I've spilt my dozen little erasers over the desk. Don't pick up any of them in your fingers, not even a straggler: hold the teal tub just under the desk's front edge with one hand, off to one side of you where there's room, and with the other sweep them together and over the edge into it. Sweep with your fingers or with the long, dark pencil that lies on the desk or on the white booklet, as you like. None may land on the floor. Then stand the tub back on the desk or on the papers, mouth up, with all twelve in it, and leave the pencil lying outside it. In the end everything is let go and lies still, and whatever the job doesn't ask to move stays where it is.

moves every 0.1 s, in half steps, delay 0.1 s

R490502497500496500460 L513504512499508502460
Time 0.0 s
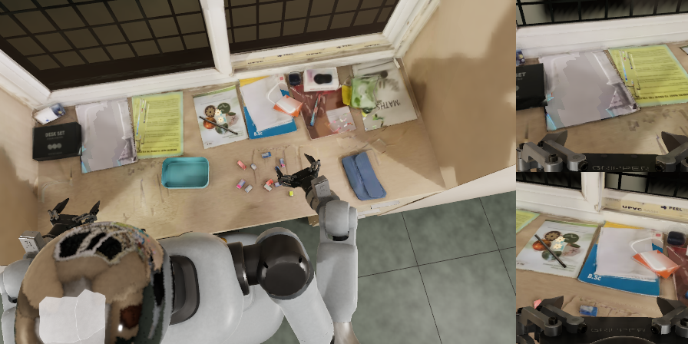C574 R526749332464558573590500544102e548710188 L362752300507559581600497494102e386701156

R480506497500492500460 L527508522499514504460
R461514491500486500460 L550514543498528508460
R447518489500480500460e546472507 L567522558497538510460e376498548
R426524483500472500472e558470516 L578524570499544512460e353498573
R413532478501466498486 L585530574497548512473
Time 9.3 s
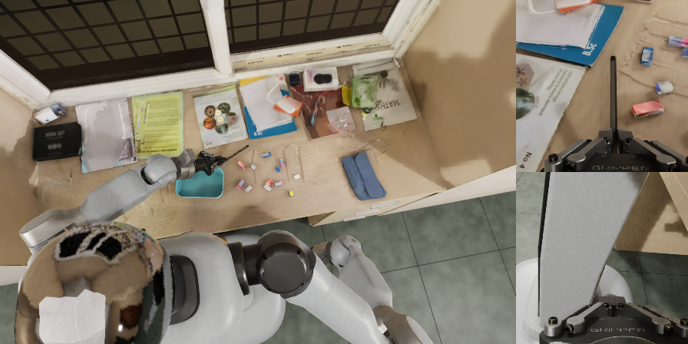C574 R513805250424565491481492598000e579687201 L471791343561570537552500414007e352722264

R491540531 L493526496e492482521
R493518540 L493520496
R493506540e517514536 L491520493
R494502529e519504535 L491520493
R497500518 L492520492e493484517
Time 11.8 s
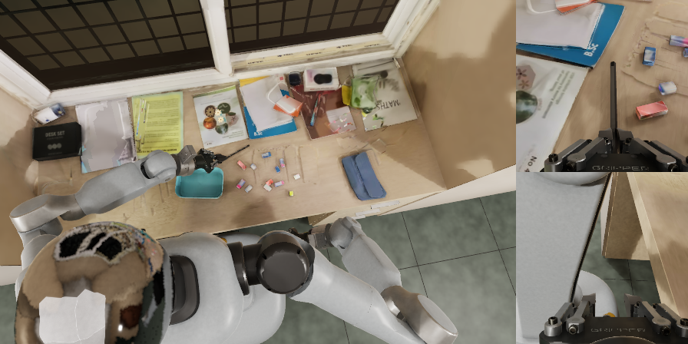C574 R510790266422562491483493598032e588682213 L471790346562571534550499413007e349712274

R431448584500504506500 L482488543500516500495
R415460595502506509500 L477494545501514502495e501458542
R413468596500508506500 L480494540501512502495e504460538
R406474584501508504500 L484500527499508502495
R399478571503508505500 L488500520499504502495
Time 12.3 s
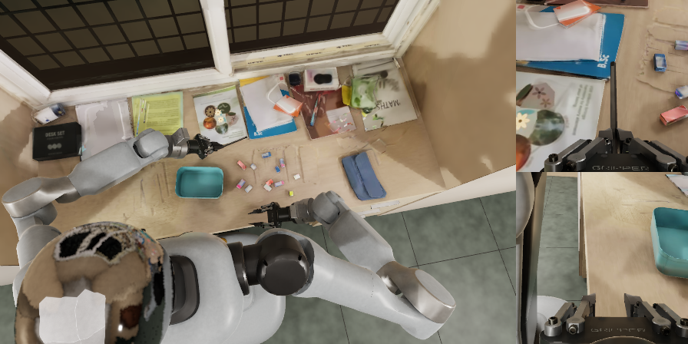C574 R493779286419558495490494599032e591686224 L468786354566571527539499408007e349704283

R388482560503508505500 L493502509
R379486553503508503500 L497502503
R379486547503508503500
R384486544501508502500 Le499484510
R414488534501506502500 Le499482512
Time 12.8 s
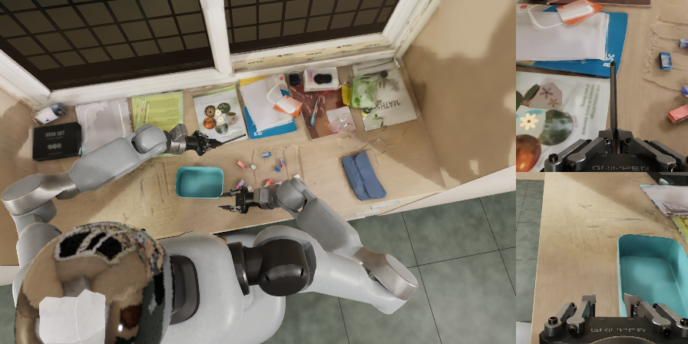C574 R463776301419558503499493600032e582709234 L466786357566571525537499407007e350702285

R440488522
R472496511
R490498506
hold
hold
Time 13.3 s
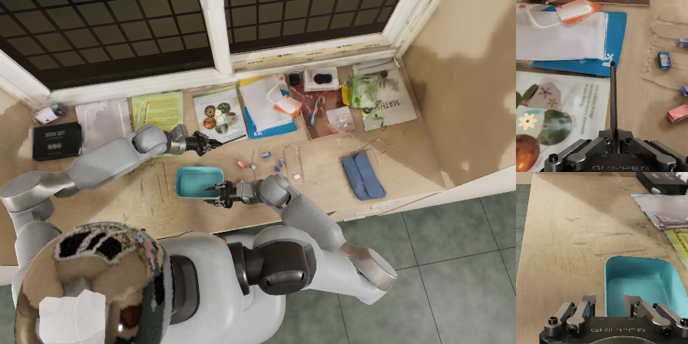C574 R452774305418557505500492600032e575719238 L466786356566571525537499407007e349700286

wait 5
R496506499
R492512500
R483522501499502496500
R477530502500502492500
R471532500500500494500
R470536502500500494500
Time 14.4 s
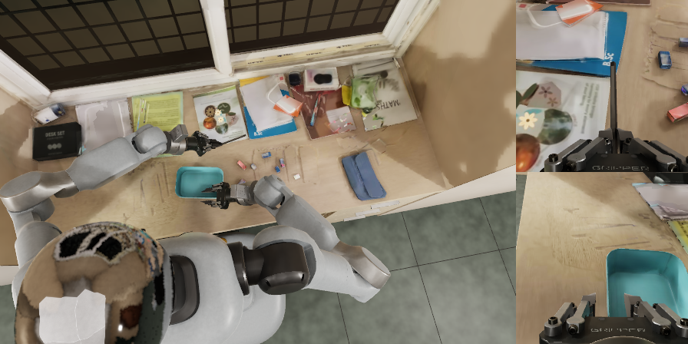C574 R450779305420560505501492600032e572723238 L466786357565571525537499407007e349700286

R472536503500500494500
R471532500500500494500
R479524500
R485514500501500498500
R495508503501502498469
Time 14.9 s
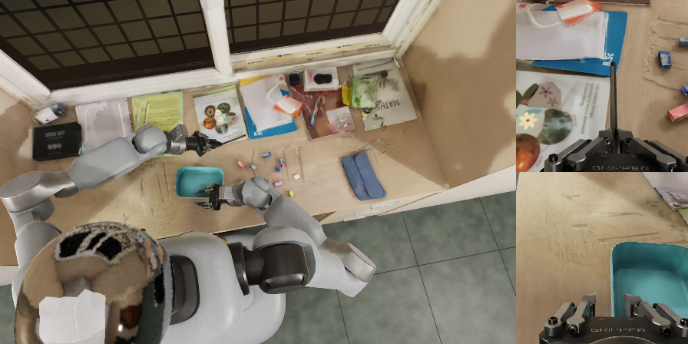C574 R443788305424565505500493600032e566729241 L466786357565571525537499407007e349700286

R497502503500502500469
R500500500500500500480
hold
hold
hold
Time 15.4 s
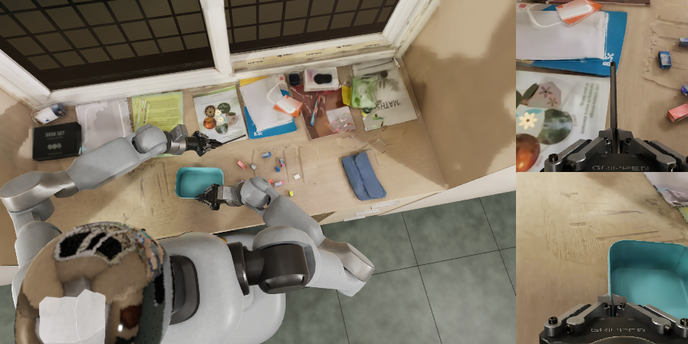C574 R442788306424565505501493600002e565729241 L466786357565571525537499407007e349700286

R500490500499500502499
R500478500500500506499
R499458502501500511499
R500444500500498515499
R500450500501498513499
R501466502502500507499
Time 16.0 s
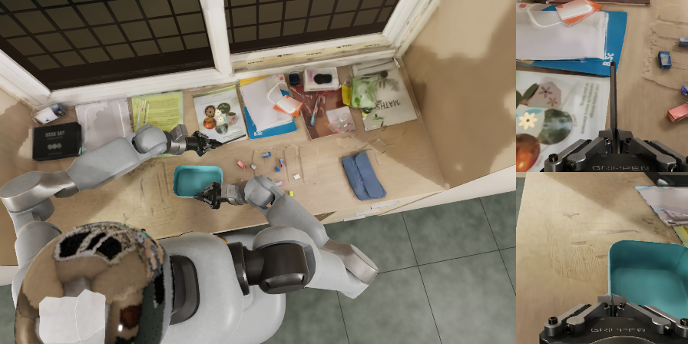C574 R442781305420559504500493600002e567728240 L466786357565571525537499407007e349700286

R500482500
R498492499
hold
hold
R512498495
R526498491500498500499
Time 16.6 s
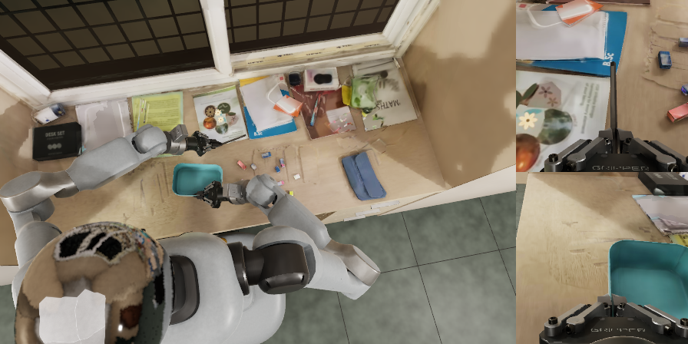C574 R442777306418557505500492600002e568726239 L466786357565571525537499407007e349700286

R552500486501496498499
R570500480501494496499
R593504472500492494499
R604502469500490494499 Le499486510
R611506469500490492499 Le499484510
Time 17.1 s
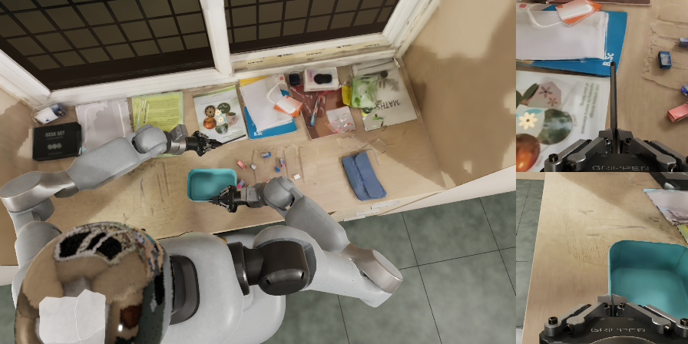C574 R456777301419558501496492600002e578717236 L466786357565571525537499407007e349700286

R609506466500490492499
R610504464500490494499 L501500496
R611506467500490494499 L504500493500498500495
R606510461500492492499 L507502481500494500495
R602508454500492492499 L510502472500494500495
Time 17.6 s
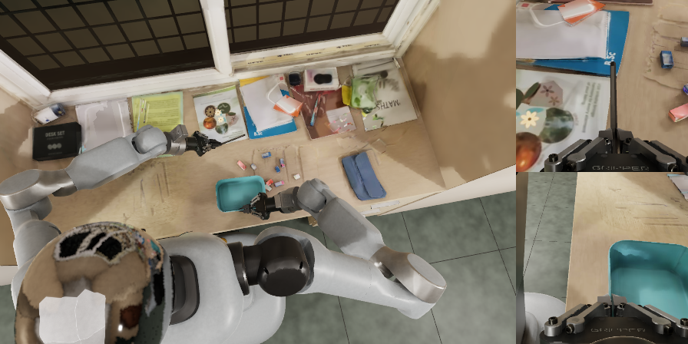C574 R484777293422562494486492599002e592692234 L466786357565571526538500407007e349698287

R586508437499494496499 L515502463499492498495e491502489
R573510425e488456424 L515500463499490498495e491504487
R557510408e475462404 L514504458500492500495
R549510401 L516502459500490500495
R541508397 L517504463498492499495
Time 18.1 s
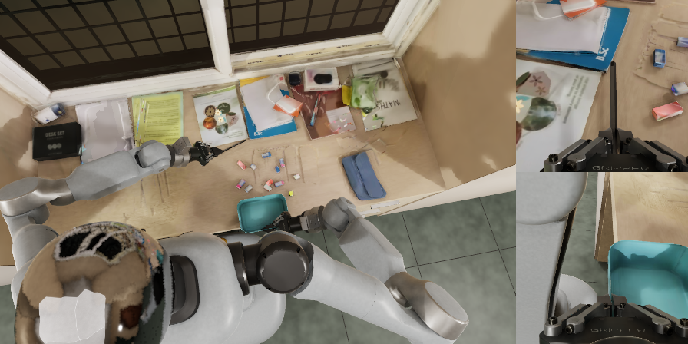C574 R505779273424565490480491598002e591676217 L468788349562571533548500412007e347701283

R541508399 L516506467499494498495
R534522416 L508510477e500498500
R530538431 L507516481500498500495e500494506
R516556457 L502516492
R507572475 L507514491
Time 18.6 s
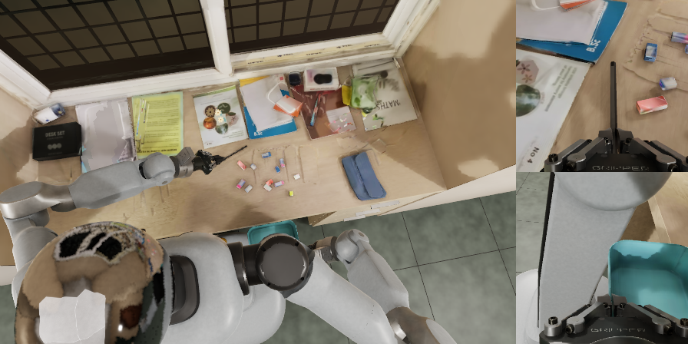C574 R514786252424565490480492598002e583671201 L470791343560571536552500414007e346703281

R500584494 L504514495498498499495
R498590499 L503514497
R495582509e501564532 L502512499e503492511
R494574515e502558536 L502510501e503488513
R495552524 L500508500
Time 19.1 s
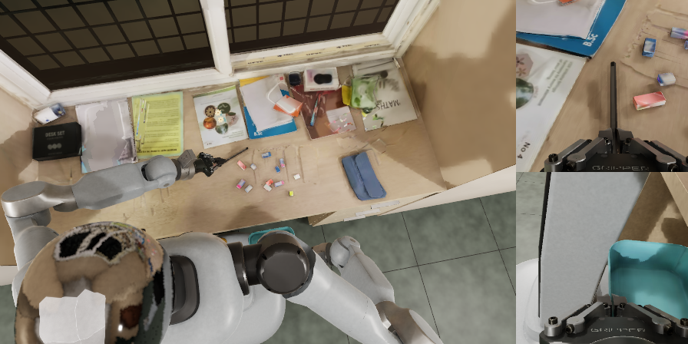C574 R513806250424565491481492598002e582686204 L470794343560571536553499415007e347703282

R493534533 L499510498
R489516540 L499510498
R489504540501500498499e514512533 L499510498
R491498531e516502532 L499510496
R494496521 L497510495
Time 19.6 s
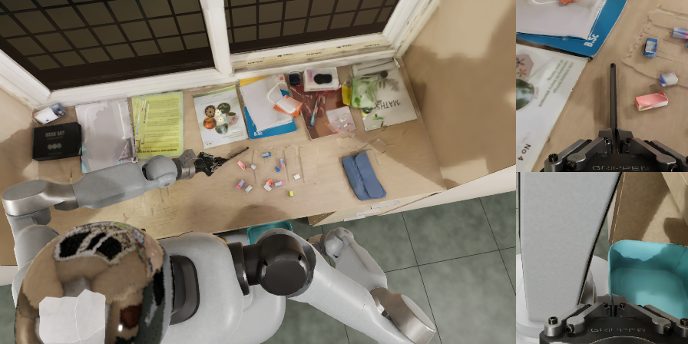C574 R512812258425565490481493598002e583693211 L471794343560571537553499415007e348702283

R495498509 L497508495e500492508
R498498506 L497508495e500492508
L499506496
L499506496
L499506496
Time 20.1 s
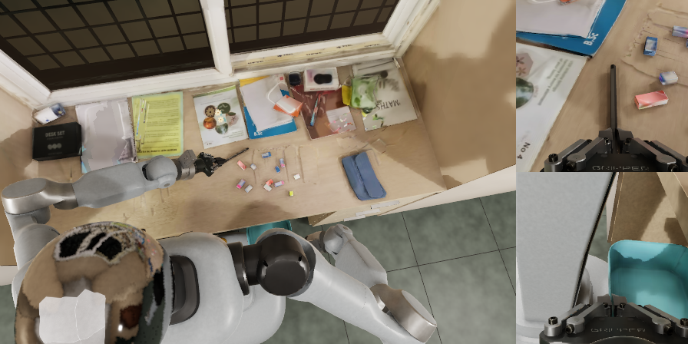C574 R511812260425565490481492598002e584694213 L470795343560571536553499415007e348702283

L499506496
L499506496
L499506496
L499504498
L499504498
L499504498
L499502498
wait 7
L505500491
L510500486
L525498470
L538498455
Re510494515 L548500439
Re514492518 L547498436
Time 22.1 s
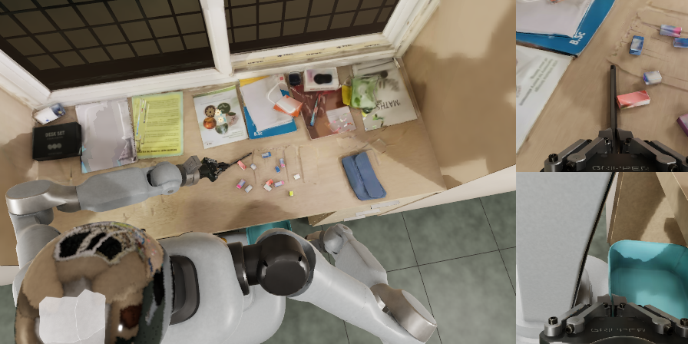C574 R511812260425565491481492598002e584693213 L475795337559572537553500415007e349704283

L544498433
L542498431
L538498430
L537500427
Re508496515 L537500429498506499495e514512502
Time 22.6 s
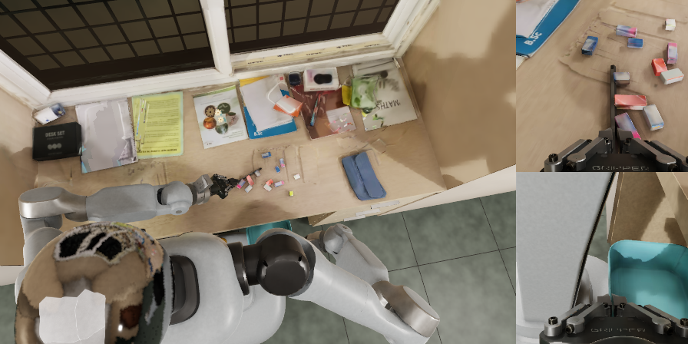C574 R511812260425565490481492598002e585692215 L484795321559571537553500415007e353710281

Re510494517 L537500427498510499495e514506508
L532500432500516500495
L532500430499522498495
L532500432499524498495
L529500433498524499495
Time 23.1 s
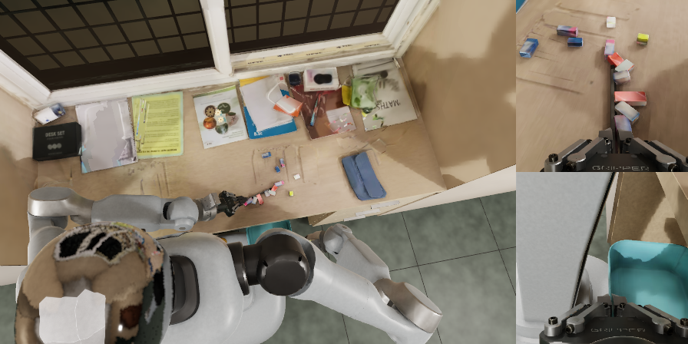C574 R511812260425565490481492598002e587691217 L492795305564571529543499410007e356712282

L525500432496524499495
Re510494517 L520500435496522499495
Re512494518 L516500442494518498495e514486525
L514500444492514498495e514486523
L510500451490508497495
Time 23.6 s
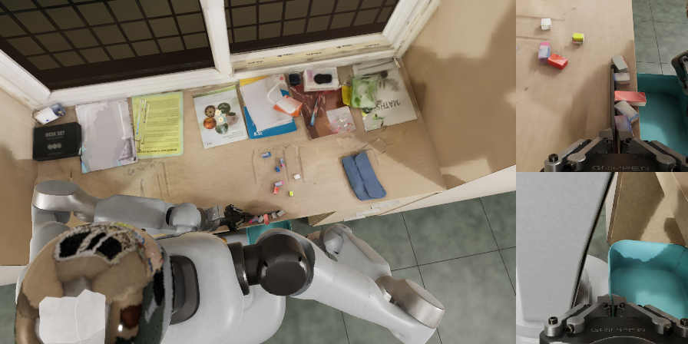C574 R511812260425565490481492598002e588690219 L497795286569571513523495403007e359710287

L510500451486504498495
L508500465488502499495
L505500476490500497495
Re508496515 L505486497499500498495
Re510494517 L505472512e503478519
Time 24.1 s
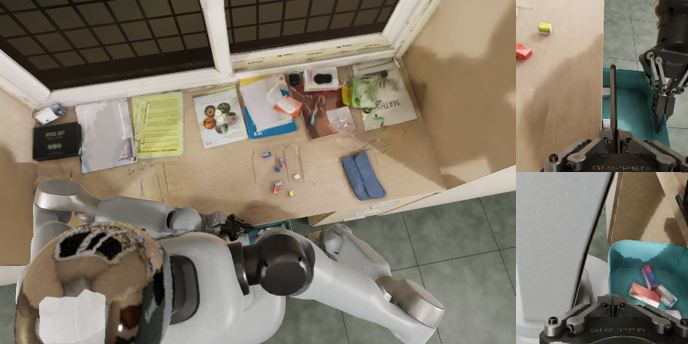C574 R511812260425565491481492598002e588690220 L498796276570572503519486403007e360710287

R509502498 L509454534507498498495e503468528
R515502500 L511444549509496498495
R530502504 L518454578509494498495
R542502508 L525468605509492498495
R552506508499500496499 L524484627509488498495
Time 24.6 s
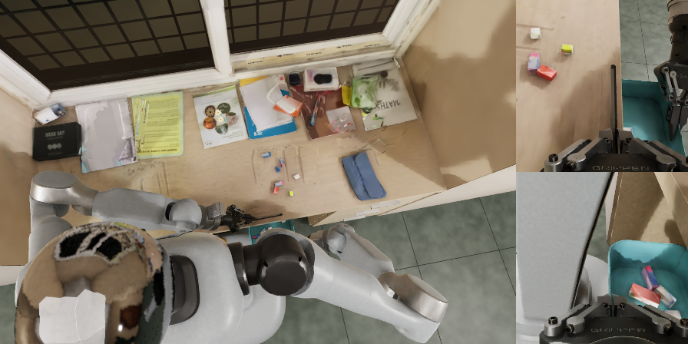C574 R514812261424565491481492598002e590688223 L499788287569572508522490403007e361704292

R554506507e514482523 L522490635507488498495
R555504505e514482525 L522492637506488500495e532476534
R555506503499500496499 L523490641508486500495e538478536
R551506502 L525490640508488500495
R548502505 L524490638508488500495
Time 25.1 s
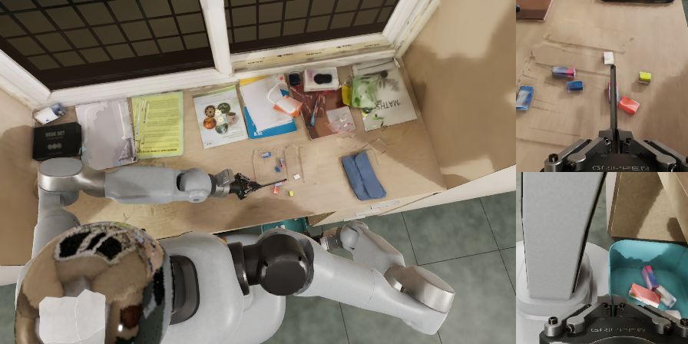C574 R527812263426566490481493598002e593685227 L505787318567573517531494405007e368700300

R538504505 L521490639509488498495
R529504502 L518492634507488498495
R512502501 L509500623506490500495
R506502500 L505502609504492499495
Re505490512 L499504579504494499495
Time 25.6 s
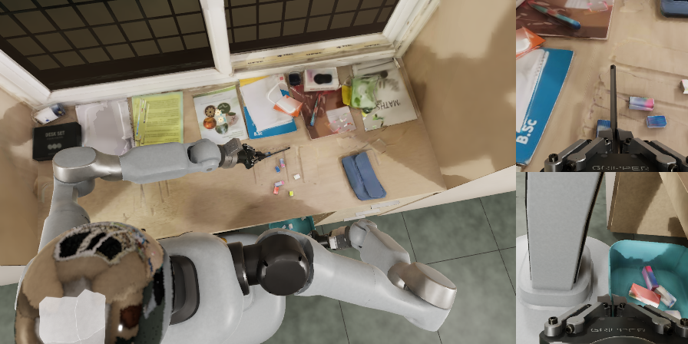C574 R533813264426567491481493598002e593684229 L509788347564572525538498408007e378698305

Re506490514 L497500555
L503496526
L504492516
L508488508
L509488507
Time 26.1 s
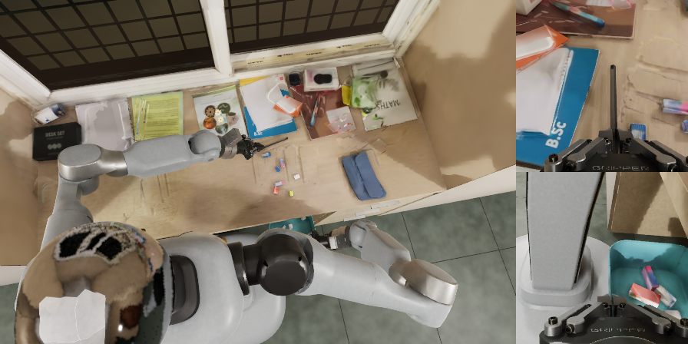C574 R533813264426567490481493598002e594683231 L507791355564572527540499408007e381698306

L509488507
L508488508
L508488508
L507488506
L507488506
L509488507
L508488508
L506488508
L507488506
L508492508
L510496509
L512504510
L512510510
L510508509501500496495
L507502510
L508496508
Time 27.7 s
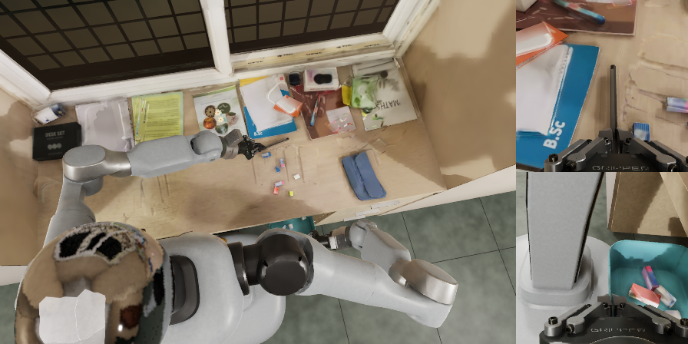C574 R533813264426567490481493598002e594683231 L508794356564572527540499408007e383699306

L509492507
L509490507
L509490507
L509490507
L509490505
L507490504
L505492504
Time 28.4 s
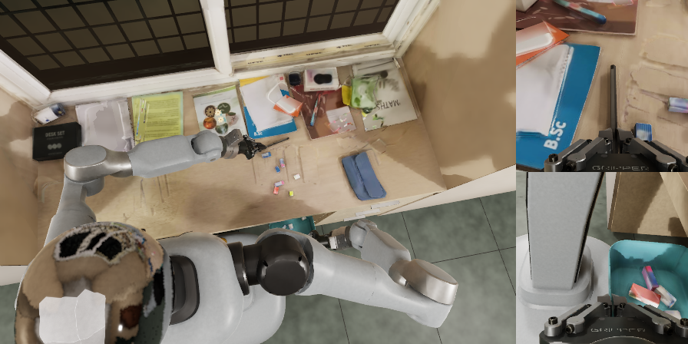C574 R533813264426567490481493598002e594683231 L509794357564572527540499408007e384699306

L505492504
L505492504
L505492504
L503494503
L501496502
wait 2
L500500500
L499504498
L499506487
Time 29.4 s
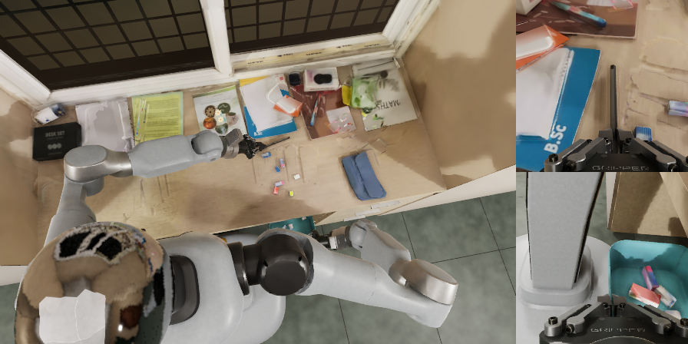C574 R533813264426567490481493598002e594683231 L509793357565571527540499408007e384699306

L501510475499500502495
L511510455
L520506443
L525504432
L526504430e501530482
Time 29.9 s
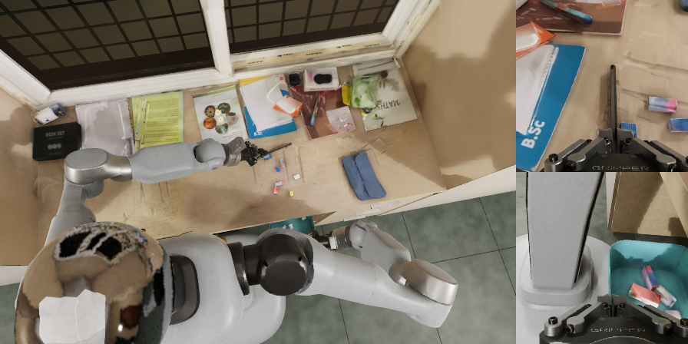C574 R533813264426567490481493598002e594683231 L512794349564571528540500408007e383702305

L526504430e501532482
L527500433
L529498435
L530500431
L528502429498506501495
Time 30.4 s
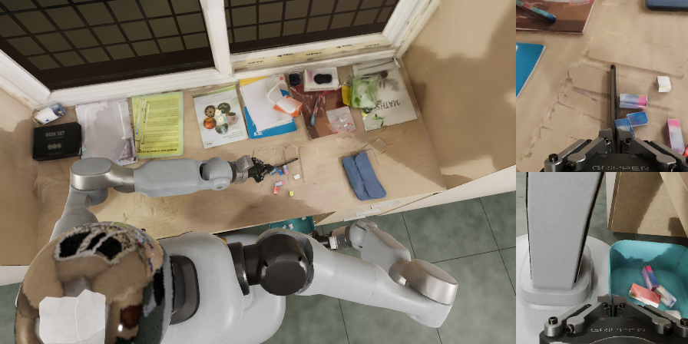C574 R533813264426567490481493598002e594683231 L518795334564571528540500409007e384708301

L526504428498510501495
L525500434498512499495
L523502432498514499495
L521502431500514500495
L520504429500516500495
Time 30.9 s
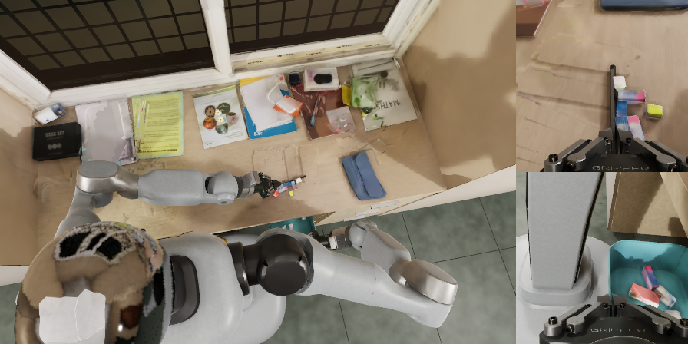C574 R533813264426567490481493598002e594683231 L524795318566572522532500405007e387710300

L518504428498516501495
L517502432498516501495
L515502432500516500495
L511504432500514500495
L510502436498512499495
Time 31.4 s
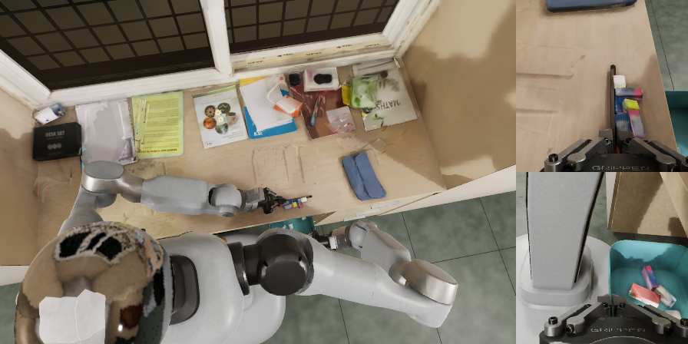C574 R533813264426567490481493598002e594683231 L528795301568572513519500402007e389711301

L509502438498512499495
L506502443496510501495
L505502445494508500495
L504500449492506500495
L503502451490504499495
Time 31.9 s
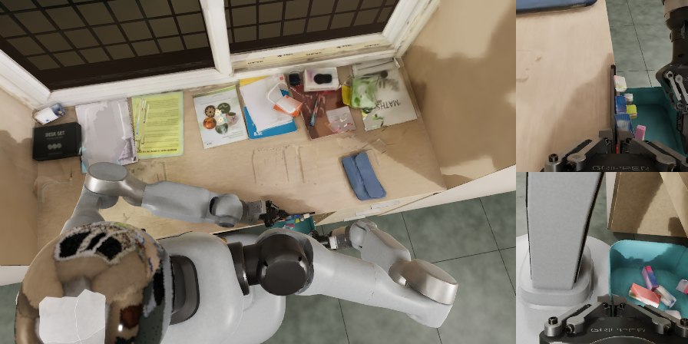C574 R534813264426567490481493598002e594683231 L529795288569572505511497401007e391712300

L504502464492502500495e499514487
L501502473
L501500488
L499502496
hold
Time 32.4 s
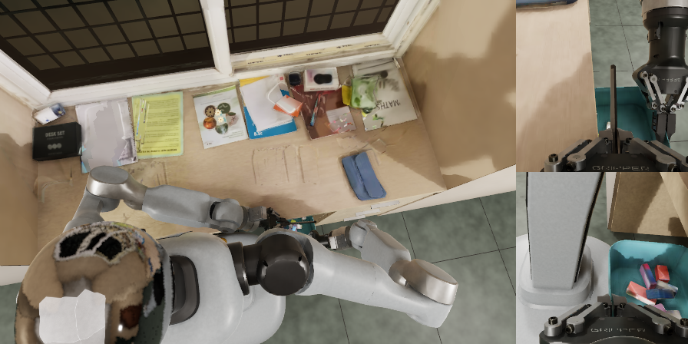C574 R534813264426567490481493598002e594683230 L530795281570572501509492401007e391714298

hold
R492500492501504498499 L498490499
R486500484500510500499 L496478501
R468498460499522504499 L474468509498496499495
R459500447499530502499 L450464515500494500495
R451494432499534504499 L415476522502490501495
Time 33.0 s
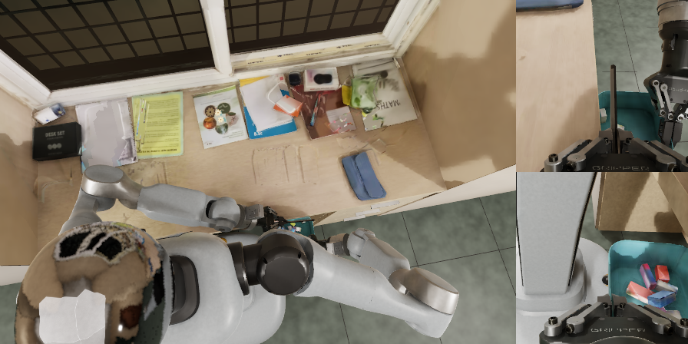C574 R530813260426567500492492599002e593681224 L526791283569572502511492401007e385712298

R449488438498536506499 L394486522502486499495
R452468449497532503499e481462441 L376496525502484501495e390458477
R454450464499528502499e488444455 L378496522502486501495e393450474
R452424478499524502499 L376496525502486501495
R453410483499522502499 L376498525502486501495
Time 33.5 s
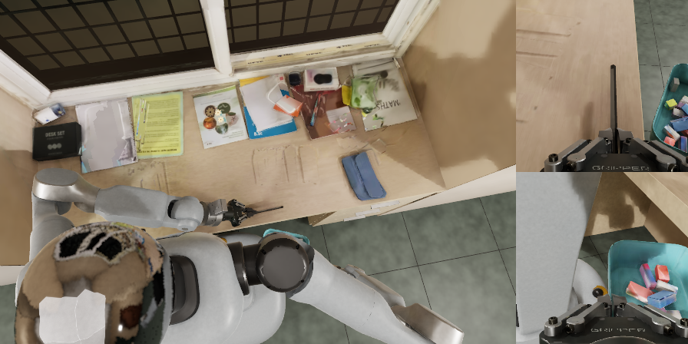C574 R518806248428566521521492597002e587672208 L497789291568572514525495403007e359703292

R453402491499520502499 L376498525502484501495
R455404491499520502499 L376500525502484501495
R451422513499518502499 L376500525502486501495
R449442533500514500499 L375500529501484502495e419458403
R445464570502506501499e482508476 L375500529501484502495e428464395
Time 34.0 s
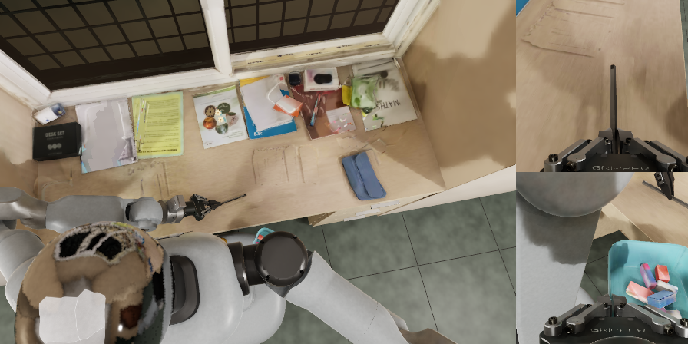C574 R507786248432566533538493592002e583655200 L464789300565572525539497408007e335689275

R443482590e490544483 L380502528502484501495
R444490611 L399510526502486501495
R440490610 L416522518502490501495
R437492607 L448528508
R437492607 L470534502
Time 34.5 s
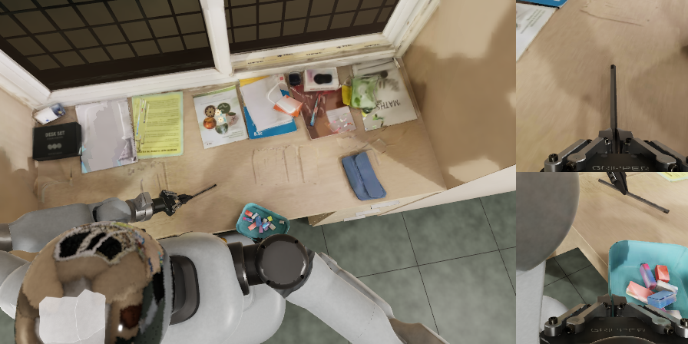C574 R494783271434567534540493591002e583667200 L439791306562571534549499413007e323681256

R442494604e498602529 L488524497e500514492
R443494600e491604533 L494514498e500512492
R454504583 L498506501
R466514563 L498504501
R482524534
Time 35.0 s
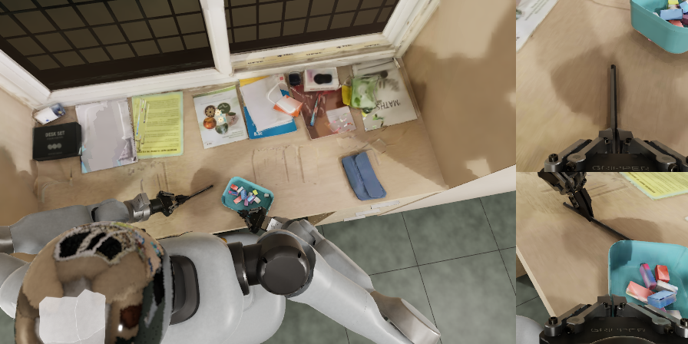C574 R481784294433566535540492591002e583690209 L436795306561571534549499413007e323683254

R490524520
R496518505
R499510502
R499504498
R501504498
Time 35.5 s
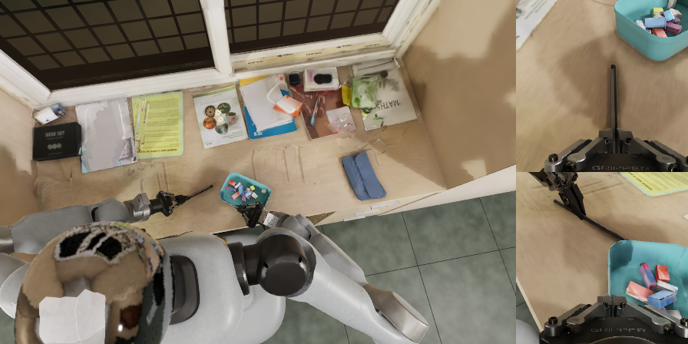C574 R480788298433565535540492591002e581697211 L436795306561572534549499413007e323683254

R501504498
R501504496
R501504496
R501504496
R501504496
R501504496
R501504498
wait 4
R501502496500502500525 L500498500500500500521
R501502496500502500525 L500498500500500500521
R502494499500500500518 L498494499500500500516
R503484503500500500505 L497490497499500502505
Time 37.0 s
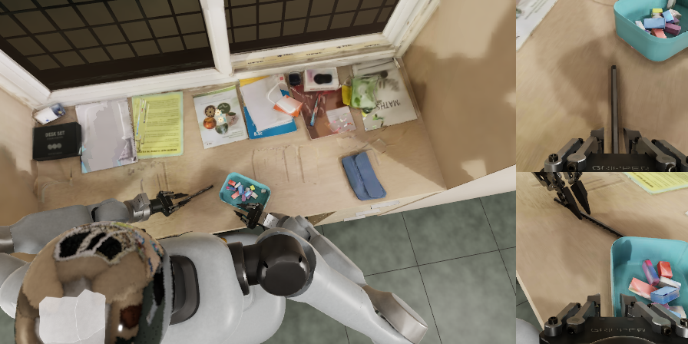C574 R480789297433565535540493591023e581697210 L436795306561572534549499413024e322682254

R506472500 L493478496
R507464498 L491466495
R514452494 L484456491
R522444489 L479448488
R527442485502498501534 L473444486501500498534
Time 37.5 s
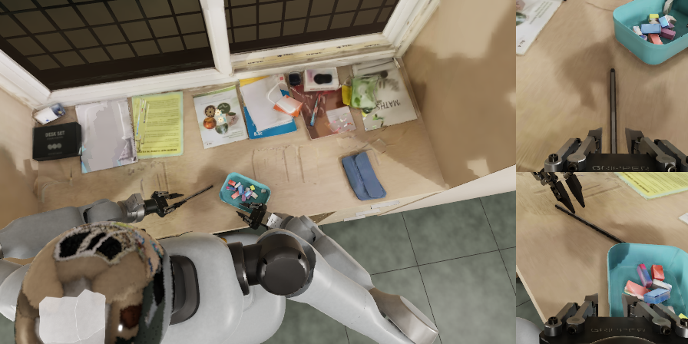C574 R482783296433566535541493591026e583691210 L433789304560572533549499413026e320678249

R530442483502498501534 L471444484501500498534
R529450485502500501523 L471452486500500500523
R527458487502500501506 L475460485500500500507
R519470491 L484472491
R512478495 L490480493
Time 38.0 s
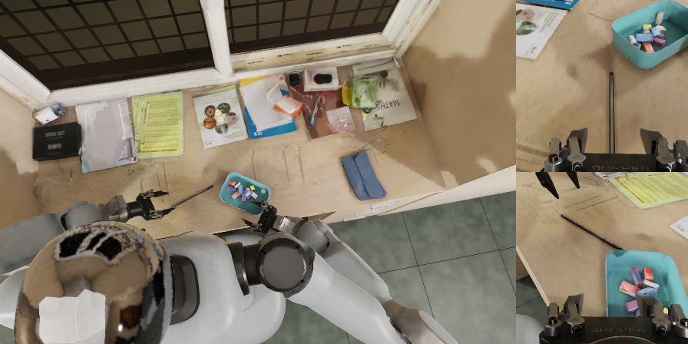C574 R491771292433566535540493591059e585674204 L425777300561572533549499413059e317668235

R504486499 L496488499
R499490502 L499496502
R495492503
R495492503
R497494503
R497494503
R497494503
R497494503
R497494503
R498494501
